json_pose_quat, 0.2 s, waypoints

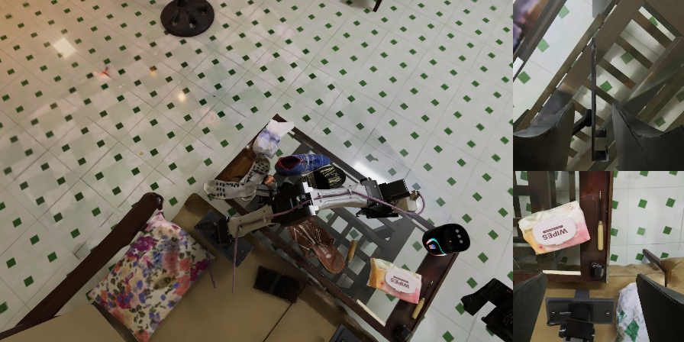R 274 -353 404, 49 0 -87, 1 -100 1, 87. L 426 -58 156, 31 -45 -84, -79 -61 4, 36. Camera -28 130 1164, 27 23 -93, 65 -76 0
{"right": {"position": [0.274, -0.353, 0.404], "rotation": [0.002, 0.967, 0.008, 0.254], "gripper": 0.087}, "left": {"position": [0.426, -0.058, 0.156], "rotation": [0.141, 0.862, -0.420, 0.247], "gripper": 0.036}}

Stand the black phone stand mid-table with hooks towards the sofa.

{"left": {"position": [0.426, -0.057, 0.156], "rotation": [0.137, 0.862, -0.421, 0.246], "gripper": 0.000}}
